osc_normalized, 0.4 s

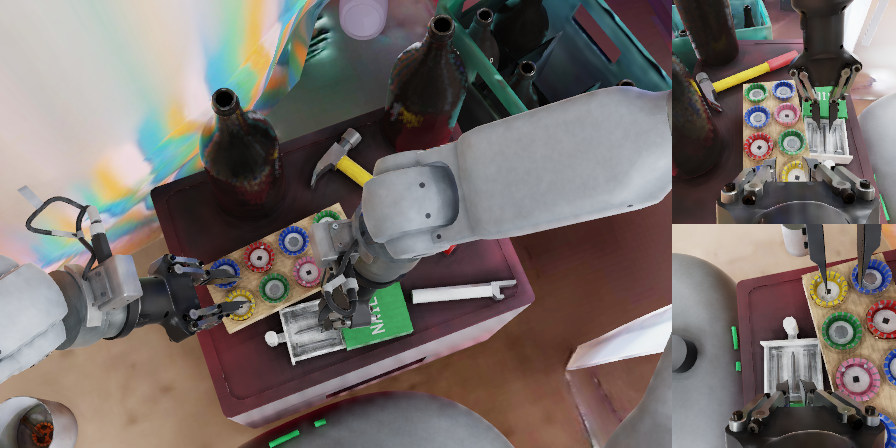R 294 -69 359, -12 37 -92, 98 -9 -16, 12. L 355 13 425, 0 -64 -77, -100 0 0, 27. Camera 136 -25 1389, 25 -10 -96, -36 -93 0

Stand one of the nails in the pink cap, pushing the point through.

[-0.003, -0.001, -0.005, 0.000, 0.005, -0.002, 0.78, 0.000, 0.000, 0.000, 0.000, 0.000, 0.000, 0.43]
